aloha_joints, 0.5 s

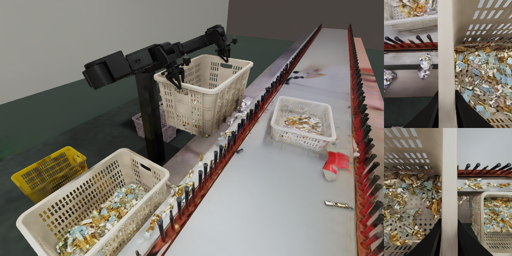R joints -112 60 87 -115 -88 -54 87, 548 -297 634, 49 1 -87, 1 -100 0, 18. L joints 115 -45 -91 120 90 74 -85, 543 209 634, 49 1 -87, 0 -100 -1, 19. Torso joints 40. Base. Camera 1060 -970 980, -46 69 -56, 83 56 0
[2.012, -0.794, -1.584, 2.089, 1.575, 1.289, -1.486, 0.19, -1.954, 1.044, 1.517, -2.008, -1.538, -0.950, 1.519, 0.18, 0.040, 0.000, 0.000, 0.000]

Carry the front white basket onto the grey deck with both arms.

[2.016, -0.793, -1.587, 2.089, 1.574, 1.289, -1.485, 0.00, -1.954, 1.044, 1.517, -2.008, -1.537, -0.951, 1.517, 0.00, 0.040, 0.019, -0.002, 0.000]
